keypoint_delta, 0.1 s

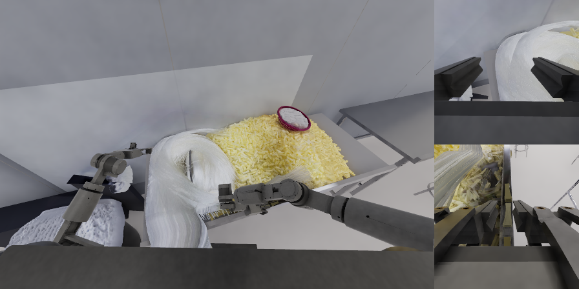R 284 886 325, 72 65 26, 28 7 -96, 25. L -459 701 595, 1 68 74, 100 -1 -1, 74. Base. Camera 958, 0 74 67, 100 0 0

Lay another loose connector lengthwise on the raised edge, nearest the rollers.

R507487503511485506514486497 L500500500500500500500500500 B500500500
